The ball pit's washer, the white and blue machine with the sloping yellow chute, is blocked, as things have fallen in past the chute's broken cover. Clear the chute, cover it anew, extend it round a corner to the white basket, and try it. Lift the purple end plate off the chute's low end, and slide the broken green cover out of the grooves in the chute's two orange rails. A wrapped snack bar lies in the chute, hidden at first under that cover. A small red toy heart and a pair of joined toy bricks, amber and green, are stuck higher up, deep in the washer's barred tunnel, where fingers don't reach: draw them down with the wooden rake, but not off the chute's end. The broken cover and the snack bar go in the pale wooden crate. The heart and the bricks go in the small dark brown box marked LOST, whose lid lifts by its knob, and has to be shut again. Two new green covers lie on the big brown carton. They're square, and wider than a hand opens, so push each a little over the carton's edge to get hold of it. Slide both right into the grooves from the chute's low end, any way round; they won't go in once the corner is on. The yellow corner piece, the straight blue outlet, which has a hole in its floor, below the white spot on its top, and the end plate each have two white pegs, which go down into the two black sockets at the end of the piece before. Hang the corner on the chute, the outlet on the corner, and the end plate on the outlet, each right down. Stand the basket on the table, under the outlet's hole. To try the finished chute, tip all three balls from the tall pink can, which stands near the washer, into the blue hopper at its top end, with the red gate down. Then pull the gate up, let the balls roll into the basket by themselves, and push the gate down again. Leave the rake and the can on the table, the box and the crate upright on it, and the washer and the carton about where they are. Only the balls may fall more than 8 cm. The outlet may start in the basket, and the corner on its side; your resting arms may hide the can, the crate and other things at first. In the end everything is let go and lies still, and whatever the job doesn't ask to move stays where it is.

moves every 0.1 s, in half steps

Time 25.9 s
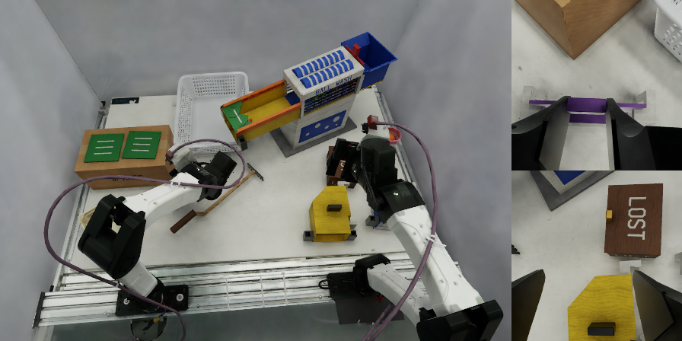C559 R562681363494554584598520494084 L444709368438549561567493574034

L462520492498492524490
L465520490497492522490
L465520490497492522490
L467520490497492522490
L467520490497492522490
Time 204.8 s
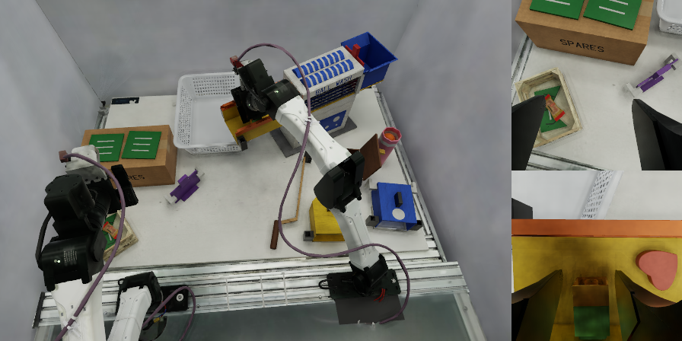C559 R497682411473571565590494543050 L412660335477544587597502525082

R506524500494504494500 L514488503504508496500
R506524502496504494500 L514490503504508496500
R506522502496504494500 L514488501504508496500
R506524502496504494500 L514488501506508496500
R506524502496504494500 L514488501504508496500
R506524502496504494500 L514488501504508496500
R506524502496504494500 L514488503504508496500
R508524503494504494500 L514488501506508496500
R506524502494504496500 L514486501506508496500
R506522502494504496500 L514488501506508496500
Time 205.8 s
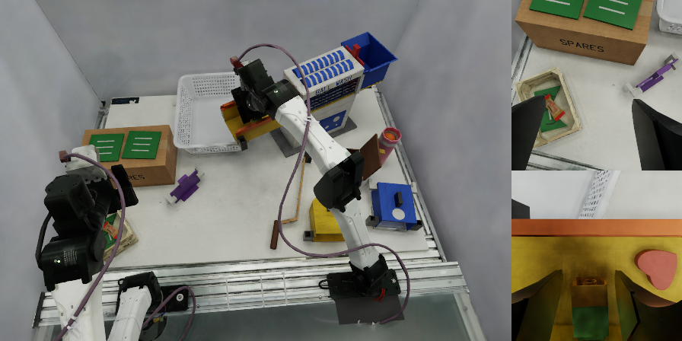C559 R497683411475572565590494542050 L412660335477544587597502525082

R504520502496502496500 L514490503504508496500
R504516500 L514488503504508496500
R504516500 L514488503504508496500
R504516502 L514488501504508496500
R504516502 L514486501506508496500
R504516500 L514486501506508496500
R504516500 L514488501506508496500
R504516500 L514488501504508496500
R504516500 L514488501504508496500
R504516502 L512490503504508496500
R504516500 L514488501504508496500
R504516500 L514488501506508496500
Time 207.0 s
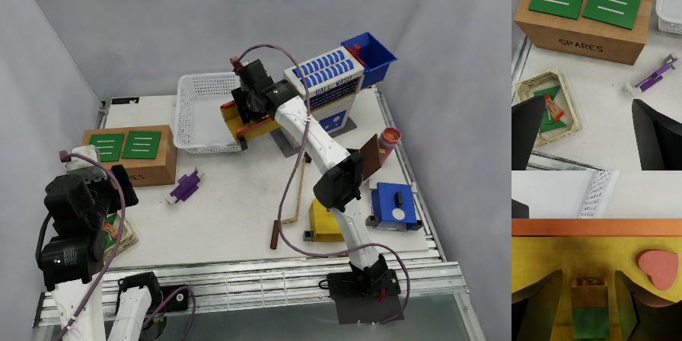C559 R497683411475572565590494542050 L413660335478544587597502524082

R502516500 L512488501504506496500
R504516502 L512488501506506496500
R504516502 L512488503504506496500
R504516502 L512488501504506496500
R502516500 L512488501504506496500
R502516500 L512486501506506496500
R504516502 L512486501506506496500
R504516502 L512488501506506496500
R504516502 L512488501504506496500
R504516500 L512488501504506496500
R504516502 L512490503504506496500
R504516502 L512488501506506496500
R504516500 L512486501506506496500
R504516500 L512488501504506496500
R502516500 L512490503504506496500
R504516500 L512488501504506496500
R504516500 L512488501506506496500
R504516502 L512488501506508496500
R504516502 L512488501504506496500
R504516502 L512490503504506496500
R504516500 L512490503504506496500
R502516500 L512488501506506496500
R502516500 L512488501506506496500
R504516502 L512488501504506496500
R504516502 L512490503504506496500
R504516502 L512490503504506496500
R504516500 L512488501506506496500
R504516502 L512488501504506496500
R504516502 L512488501504506496500
R504516500 L512490503504506496500
R502516500 L512488501506506496500
R502516500 L512486501506506496500
R504516500 L512488501504508496500
R504516502 L512488503504506496500
R504516502 L512488501504506496500
R504518502 L512486501506506498500
R506522502 L512486501506506496500
R506526502 L512488501506506496500
R506526502 L510488501504506496500
R504512502 L512488501504506496500
R506504498 L512490503504506496500
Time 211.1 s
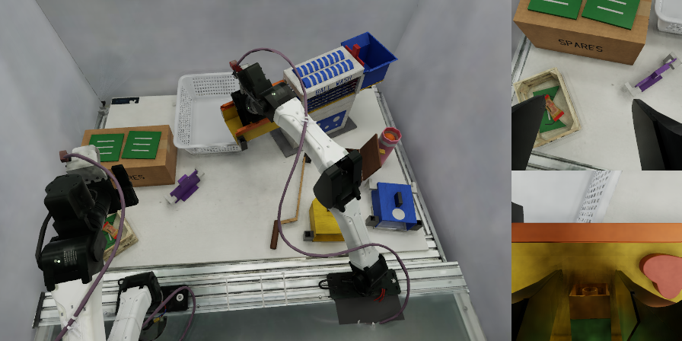C559 R497687411475573564590493542050 L413660335478544587597502524082

R506502496 L512488501506506498500
R506502496 L512488501506506496500
R506500496 L512488501504506496500
R506502496 L510490503504506496500
R506502496 L512490503504506496500
R506500496 L512488501506506496500
R506500496 L512488501504506496500
R506500496 L512488501504506496500
R506502496 L512488503504506496500
R506502496 L512488501506506496500
R506502496 L512486501506506496500
R506500496 L512488501506506496500
R506502496 L512488501504506496500
R506502496 L512488501504506496500
R506502496 L512490501504506496500
R506502496 L512488501504506496500
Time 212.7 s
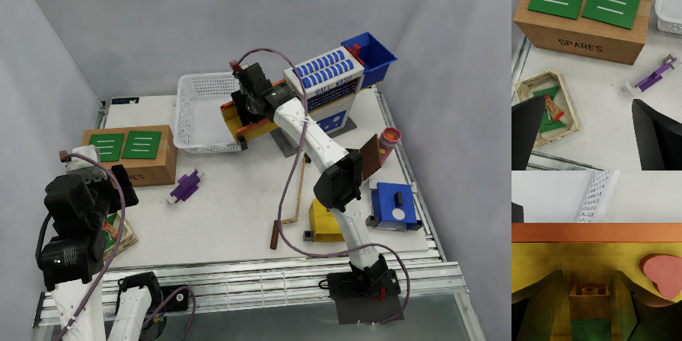C559 R497687411475573564590493542050 L413660335478544587597502524082

R506502496 L512488501506506496500
R506502496 L512488501504506496500
R506502496 L512488501506506496500
R506502496 L512488503504506496500
R506502496 L512488501504506496500
R506502496 L512488501504506496500
R506502496 L512488501506506496500
R506502496498502498492 L512486501506506496500
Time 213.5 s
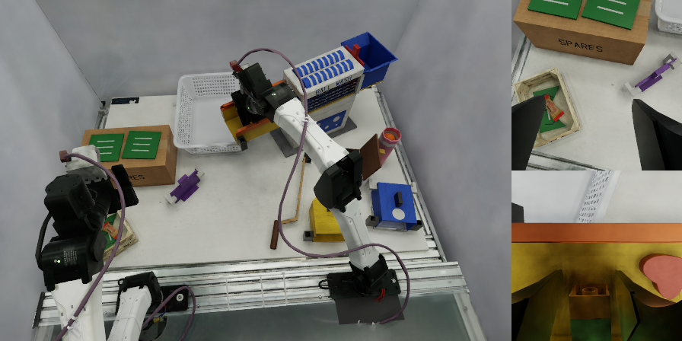C559 R497687411475572564590493542049 L413660335478544587597502524082

R506502496498502498492 L512488501504506496500
R506502496498502498484 L512488503504506496500
R506502496498502498484 L512488501504506496500
R506502496498502498484 L512486501506506496500
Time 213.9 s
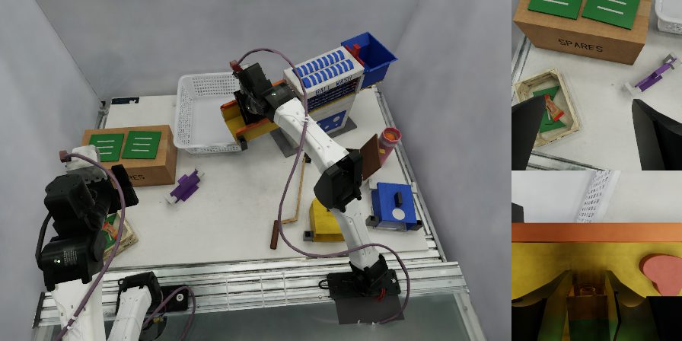C559 R497687411475572565590493542032 L413660335478544587597502524082

R506502496498502498484 L512486501506506496500
R506502496498502498492 L512486501506506496500
R506502496498502498492 L512488501504506496500
R504502496498500498492 L512488501504506496500
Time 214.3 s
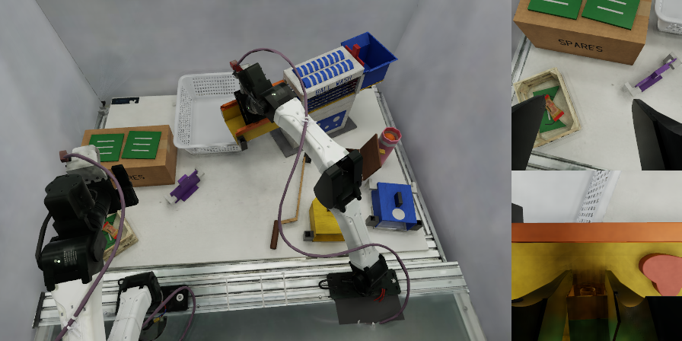C559 R497687411476572565591493542032 L413660335478544587597502524082

R504502496 L510488501504506498500
R504502496 L510490501504506498500
R504502496 L510490501504506498500
R504502496 L510492501504506496500
R504502496 L510492501504506496500
R504502496 L510492503504506496500
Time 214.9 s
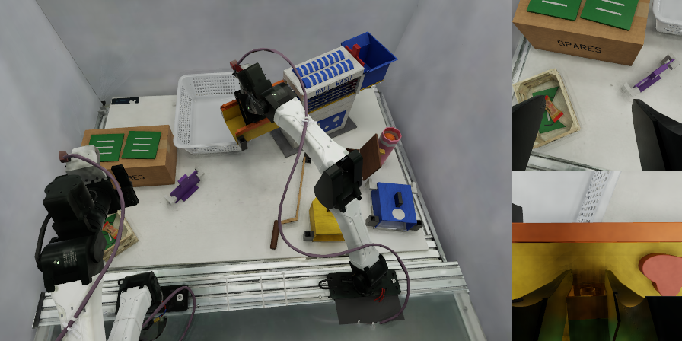C559 R497687411476572565591493542031 L413660335478544587597502523082

R504502496 L508492503502504498500
R504502496 L508492503
R504502496 L506492502
R504502496 L508492503
R504502496 L506494502
R504502496 L508494503
R504502496 L506494502
R504502496 L506494502
R504502496 L506494502
R504502496 L506494502
R504502496 L506494502
R504502496 L506494502
R502488500502500500490 L506494500
R500474504506500504490 L506494502
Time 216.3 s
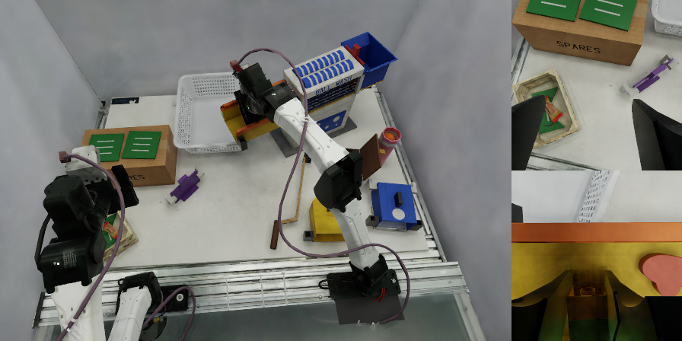C559 R497687411476572565591493542031 L413659335479543588597502523082

R497460510510500507490 L506494502
R493448514515500509490 L506494500
R493430516521500513490 L506494502
R491414515527500518490 L506494502
R489396515533500522490 L506494500
R487378515540498527490 L506494502
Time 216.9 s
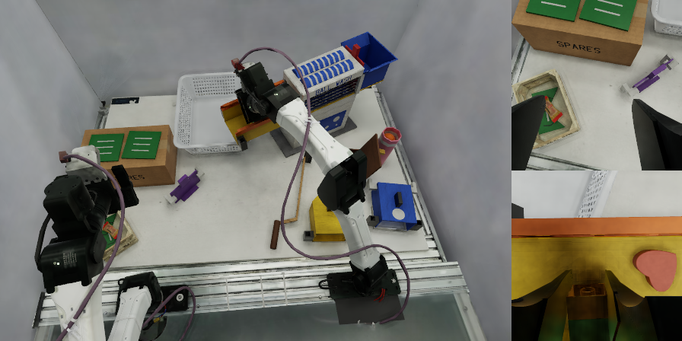C559 R498683411475569568591493541031 L413659335479543588597502523082

R483370519544498531490 L506494500
R477368521548496533490 L506494502
R494368508541492523490 L506494502
R510366499535488514490 L506494500
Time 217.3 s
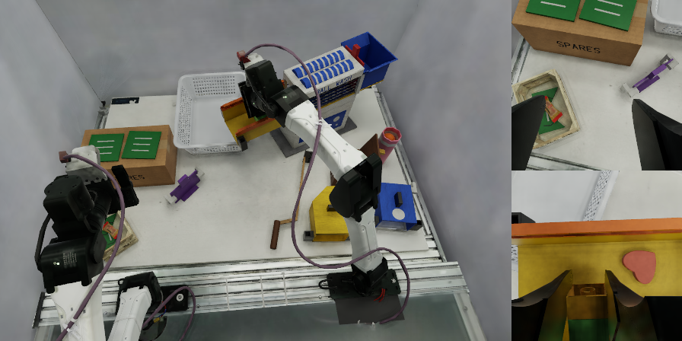C559 R499673411471559575592495540031 L413659335479543588597502523082

R531388480526484500490 L506494500
R552416467517478489490 L504494500
R557444461511476483490 L504494500
R559470462505472480490 L506494502
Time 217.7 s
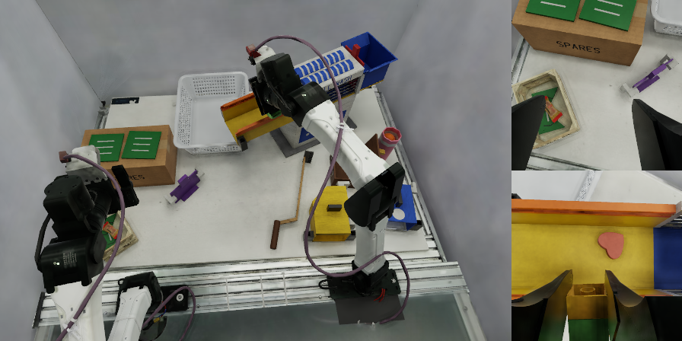C559 R509663404471558576589486544031 L413659335479543588597502523082

R555486461501470478490 L508494503
R548494463499468480490 L508494503
R548500467499466482490 L506494500
R550504469497462484490 L506494500
